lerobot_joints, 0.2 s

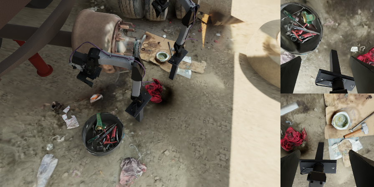R joints -11 85 110 -88 -5 -11, 270 -351 642, 46 0 -89, 2 -100 1, 87. L joints 29 86 93 -74 4 11, 263 453 570, 38 13 -92, 30 -95 -1, 87. Camera -335 738 1387, 31 -41 -86, -80 -60 0
{"right_j1.pos": -10.6, "right_j2.pos": 84.9, "right_j3.pos": 110.1, "right_j4.pos": -88.2, "right_j5.pos": -5.1, "right_j6.pos": -10.7, "right_grip.pos": 100, "left_j1.pos": 29.5, "left_j2.pos": 85.8, "left_j3.pos": 93.5, "left_j4.pos": -74.4, "left_j5.pos": 4.2, "left_j6.pos": 11.3, "left_grip.pos": 100}

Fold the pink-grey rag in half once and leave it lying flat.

{"right_j1.pos": -10.6, "right_j2.pos": 84.9, "right_j3.pos": 110.1, "right_j4.pos": -88.2, "right_j5.pos": -5.1, "right_j6.pos": -10.7, "right_grip.pos": 100, "left_j1.pos": 33.4, "left_j2.pos": 85.9, "left_j3.pos": 90.5, "left_j4.pos": -71.1, "left_j5.pos": 2.8, "left_j6.pos": 12.0, "left_grip.pos": 100}
